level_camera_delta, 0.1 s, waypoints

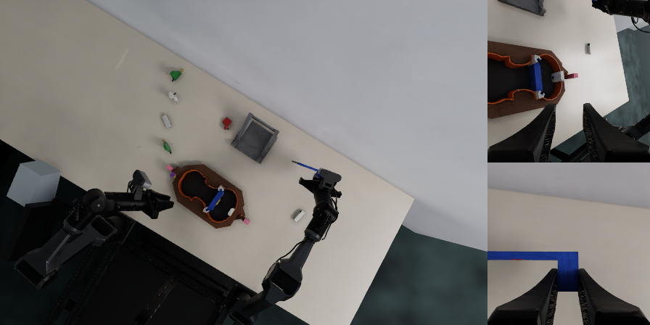R 285 1212 41, 9 84 54, 94 11 -33, 20. L -260 1033 -44, 78 62 -3, 53 -69 -50, 29. Camera 1314, -1 100 8, 100 1 0

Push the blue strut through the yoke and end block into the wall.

R472488502501494503480 L512495495489500497499
